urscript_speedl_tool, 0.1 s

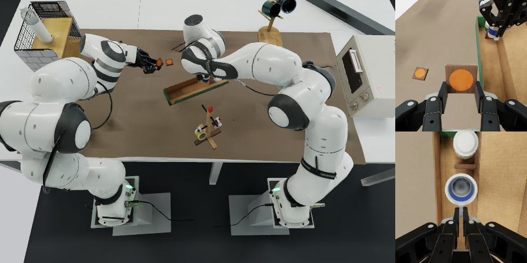R 8 976 720, 7 100 1, 42 -2 -91, 7. L -192 907 740, 64 71 29, 41 0 -91, 39. Camera 1079, 0 92 40, 100 0 0

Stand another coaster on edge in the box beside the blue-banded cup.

speedl(in_tool([-0.008, 0.000, 0.077, 0.00, 0.00, 0.00]), a=5) # right
rq_move(254) # right
speedl(in_tool([0.000, 0.000, 0.000, 0.00, 0.00, 0.00]), a=5) # left
rq_move(255) # left
